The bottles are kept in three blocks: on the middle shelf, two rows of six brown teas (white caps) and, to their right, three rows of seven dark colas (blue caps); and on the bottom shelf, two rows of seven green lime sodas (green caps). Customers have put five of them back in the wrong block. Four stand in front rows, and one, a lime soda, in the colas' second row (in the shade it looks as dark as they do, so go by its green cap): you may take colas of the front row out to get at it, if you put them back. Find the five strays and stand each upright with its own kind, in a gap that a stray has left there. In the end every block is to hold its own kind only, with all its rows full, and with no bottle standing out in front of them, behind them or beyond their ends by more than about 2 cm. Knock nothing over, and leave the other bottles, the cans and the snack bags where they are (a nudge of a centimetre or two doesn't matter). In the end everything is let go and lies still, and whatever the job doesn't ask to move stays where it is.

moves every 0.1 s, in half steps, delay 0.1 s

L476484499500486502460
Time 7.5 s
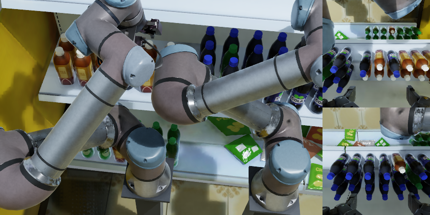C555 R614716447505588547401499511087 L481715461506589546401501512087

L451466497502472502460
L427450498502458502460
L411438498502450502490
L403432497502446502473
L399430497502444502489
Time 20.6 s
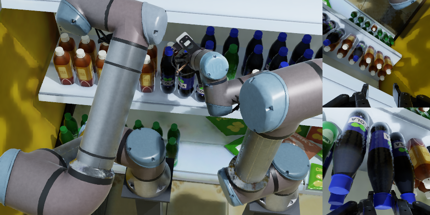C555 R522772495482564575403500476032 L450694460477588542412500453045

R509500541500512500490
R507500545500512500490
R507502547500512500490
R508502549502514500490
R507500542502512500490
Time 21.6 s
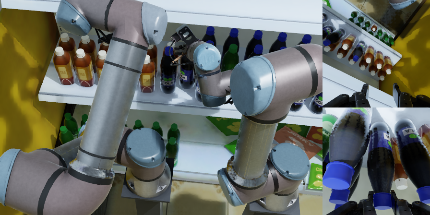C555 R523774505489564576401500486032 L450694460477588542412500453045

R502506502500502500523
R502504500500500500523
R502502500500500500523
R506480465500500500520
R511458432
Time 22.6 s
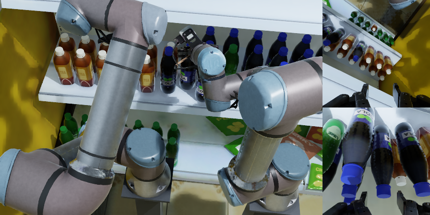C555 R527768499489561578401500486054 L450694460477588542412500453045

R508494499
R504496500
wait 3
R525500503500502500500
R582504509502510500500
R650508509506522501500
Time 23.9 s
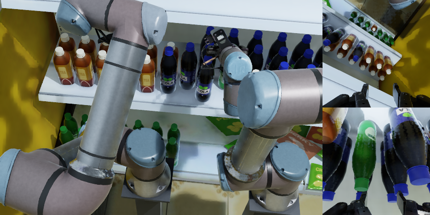C555 R559768499502557582400500503054 L450694460477588542412500453045

R544502493502506500500
R520500496
R510500499
R504500500
hold
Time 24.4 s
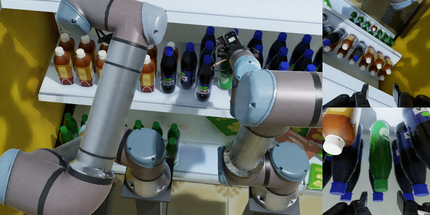C555 R564768498505556583400500506054 L450694460477588542412500453045

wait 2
R501512506
R500522514
R500530520
R500532522
R499534524
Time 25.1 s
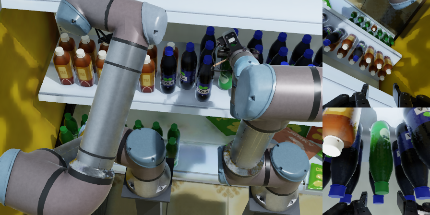C555 R564771500505556582400500505054 L450694460477588542412500453045

R499536526
R499538528
R499536526
R501526524
R500518522
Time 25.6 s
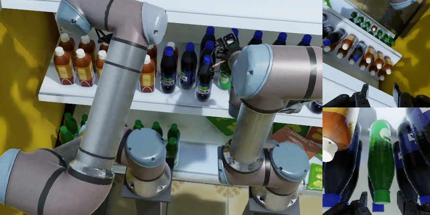C555 R564776504504556582400500505054 L450694460477588542412500453045

R500510516502502500460
R499504512502502500460
R499502508500500500460
R501500506
R501500506500500500460
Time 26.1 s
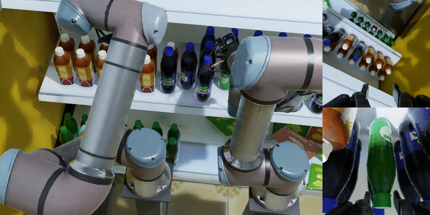C555 R564777506505556583400500506032 L450694460477588542412500453045

R500502504500500500468
R500490504500500500468
R500476502500500500468
R501476490500504500490
R500478478500506500490
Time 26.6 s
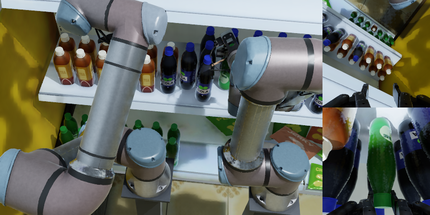C555 R564776506505556582400500506032 L450694460477588542412500453045

R500484466498510500490
R499490458498512500490
R499494458498512500490
R501496456498512500490
R501496454498512500490
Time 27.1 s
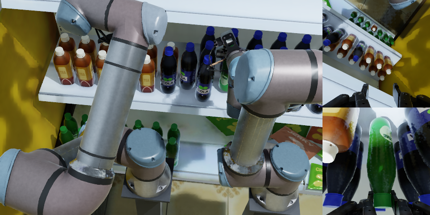C555 R564774500510557581401500512032 L450694460477588542412500453045

R501498452498512500490
R501496452498512500490
R499498454498512500490
R485476437500510500490
R471458421502508500490
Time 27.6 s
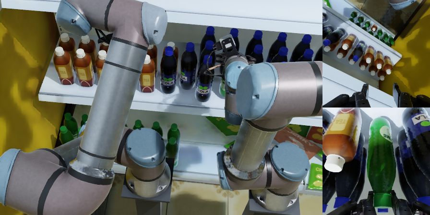C555 R564774493514558580401500517032 L450694460477588542412500453045

R459438404504506500490
R450426393506504499490
R447420385506504499490
R444416381508504499490
R444414381508504499490
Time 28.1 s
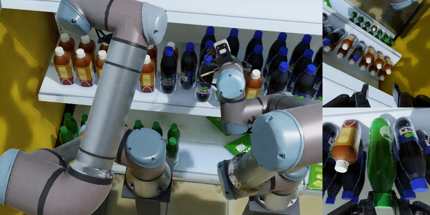C555 R557764478516557581402500520032 L450694460477588542412500453045

R443410382508504499490
R458430410506504499490
R471452439
R486470465
R492484483
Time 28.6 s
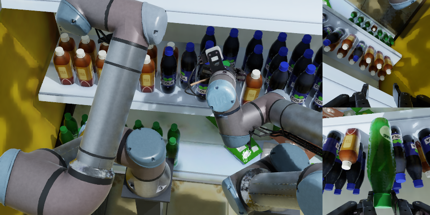C555 R550755464518555582402500521032 L450694460477588542412500453045

R497490492
R498494498
R500494500
R500496500
R500496500
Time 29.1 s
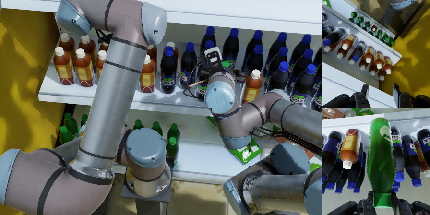C555 R550754463518554582402500522032 L450694460477588542412500453045

R493498507
R474506519496504502490
R444518538491508505490
R412536556485514508490
R381556570483518508490
R359576574481520506490
R351588569482520504490
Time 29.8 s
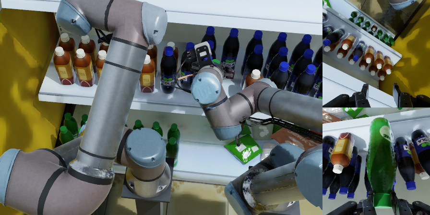C555 R539759470521560577404499527032 L450694460477588542412500453045

R360590558486520502490
R388578543490516501490
R422554527496510500490
R453534515498506500490
R475516509
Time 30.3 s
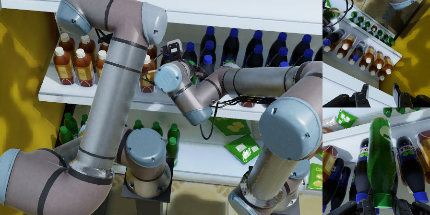C555 R522770477527565571406500535032 L450694460477588542412500453045

R489508505
R494502503
hold
hold
hold
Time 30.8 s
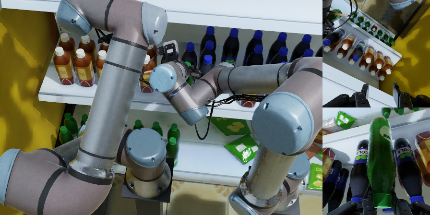C555 R520771478527565571407500536032 L450694460477588542412500453045

R499502512504506498490
R503508524508510497490
R504512534511514495490
R503510530512512497490
R504512534513512494490
R504512536513514494490
R506514540515514494490
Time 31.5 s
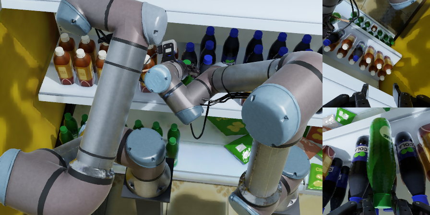C555 R521773482533561572409500542032 L450694460477588542412500453045

R506512534511512495490
R503514524508508497490
R502518514506506497490
R501518508
R500516504
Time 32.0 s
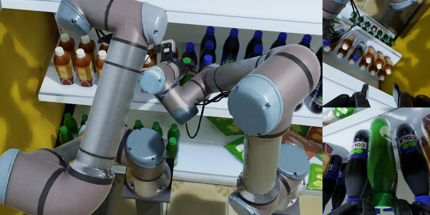C555 R521775486538556573411500546032 L450694460477588542412500453045

R500512502500500500522
R500508500500500500522
R500506500500500500522
R500504498500500500522
R485482470500500500521
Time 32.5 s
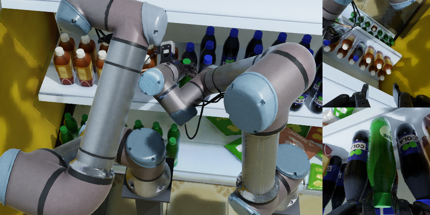C555 R521776487539556573411500546050 L450694460477588542412500453045

R471460439
R462452446
R458452462
R468466479
R479478492
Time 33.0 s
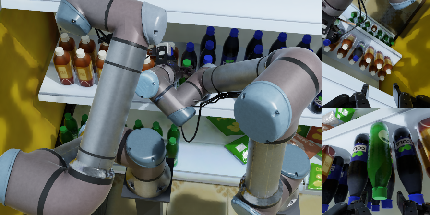C555 R517771481539556573411500547054 L450694460477588542412500453045

R488488497
R494494499
R496496498
R498498500
hold
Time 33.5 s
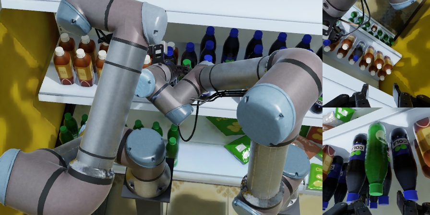C555 R515770480539556573411500547054 L450694460477588542412500453045

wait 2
R472496523500494500500
R423490567498484500500
R397490590498480500500
R410492580498482500500
R436496557498488500500
R463498532500494500500
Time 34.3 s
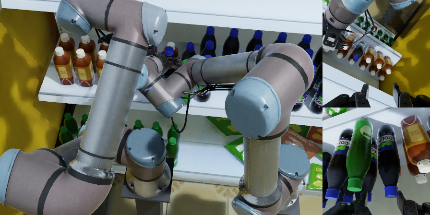C555 R504768490533556576408500540054 L450694460477588542412500453045

R482500516
R491502507
R496502504
hold
hold
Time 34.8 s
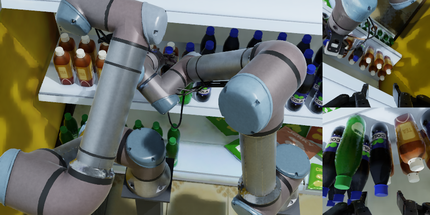C555 R502768492532556576408500539054 L450694460477588542412500453045

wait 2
R503510508
R508516517
R511524525
R511524525
R513528527
R513530527
R513532529
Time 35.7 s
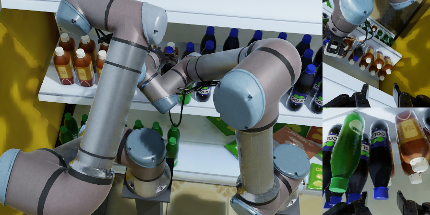C555 R503771496532556576408500539054 L450694460477588542412500453045

R511528527
R511522523
R508514521
R508510515498500500460
R505506509498500500460
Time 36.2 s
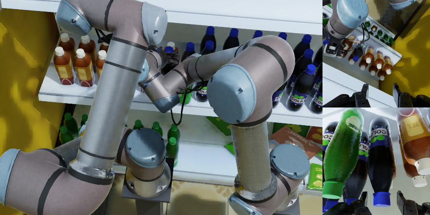C555 R505774499532556576408500539054 L450694460477588542412500453045

R503504506498500500460
R502502504
R500500504500500500460
R502500504500500500468
R500490502500500500468
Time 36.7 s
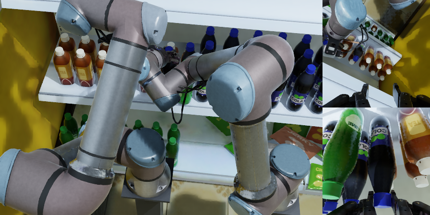C555 R506775500532557576408500539032 L450694460477588542412500453045

R500478502500500500468
R495476491498494502490
R490476479496488502490
R484482468494484503490
R481490460492480503490
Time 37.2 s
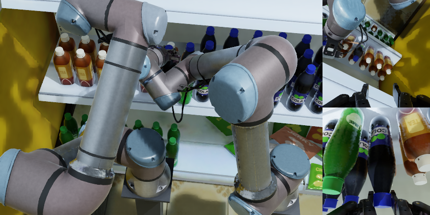C555 R505772499530558576407501536032 L450694460477588542412500453045

R479492456492480503490
R477494454490478503490
R477494454490478503490
R477494454490478503490
R477494454490478503490
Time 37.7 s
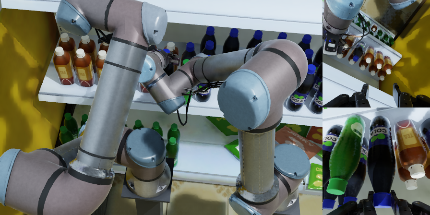C555 R501772492520562576403501525032 L450694460477588542412500453045

R477494454490478503490
R501474437494478503490
R523454419496480502490
R543436403498480502490
R556424393500482502490
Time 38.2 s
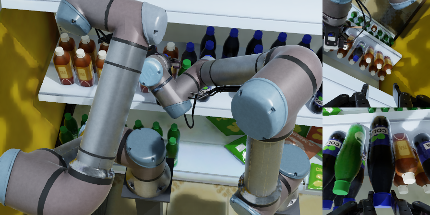C555 R502768484512565575401500515032 L450694460477588542412500453045

R564418386500482500490
R568416384502482500490
R553436412502486500490
R538456439500490500490
R520476466500494500490
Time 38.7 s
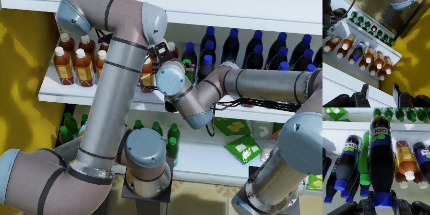C555 R511756468505564576400500506032 L450694460477588542412500453045

R510488481
R505494489
R501498494
R502498496
hold
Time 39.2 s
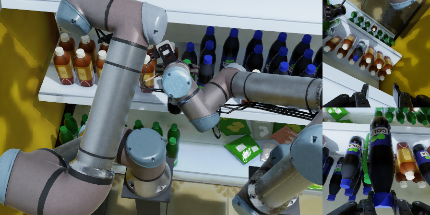C555 R512756467504565576400501505032 L450694460477588542412500453045

hold
R512502503
R546512513498502502490
R596524528498506502490
R647536536498510502490
R689548537498514502490
R712556529502514502490
R717558514504514502490
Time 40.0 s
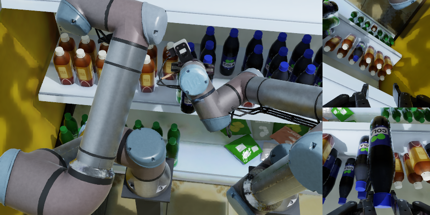C555 R531760471507565575400500510032 L450694460477588542412500453045

R701556498508514499490
R670550487510512497490
R627538484508508497490
R581526487506506497490
R547514491
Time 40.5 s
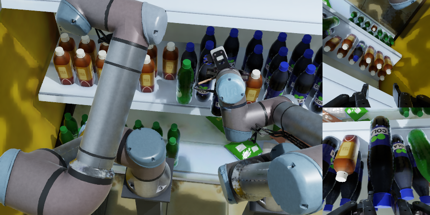C555 R557768471512563577401500516032 L450694460477588542412500453045

R524508495
R510502497
R504500500
hold
hold
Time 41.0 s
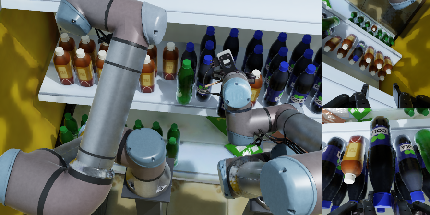C555 R560769470513562577401500517032 L450694460477588542412500453045

R500498514
R500498552500494502490
R504498606502490502490
R512502660504484502490
R526508692506482499490
R538516697508480499490
R541518665508484499490
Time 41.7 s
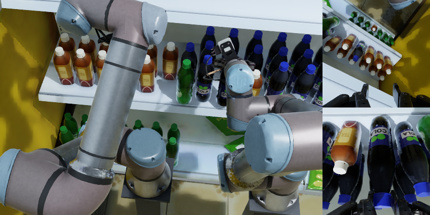C555 R561769490508561579401500510032 L450694460477588542412500453045

R533514615506488499490
R522510570504494500490
R512504537
R506502517
R503500510
